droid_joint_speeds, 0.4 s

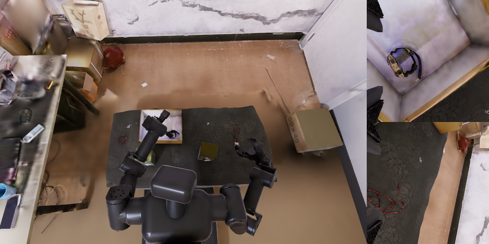R joints 19 -15 -37 -111 4 27 61, 377 -438 173, 75 33 -58, 41 -91 1, 82. L joints -39 6 -35 -74 -22 83 -59, 479 74 89, 5 -32 -95, -62 -75 22, 82. Camera 62 -24 1437, 35 -2 -94, -3 -100 1

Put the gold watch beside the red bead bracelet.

[0.00, 0.00, 0.00, 0.00, 0.00, 0.00, 0.00, 0.00, -0.04, -0.16, 0.09, 0.24, -0.01, -0.02, 0.14, 0.00]
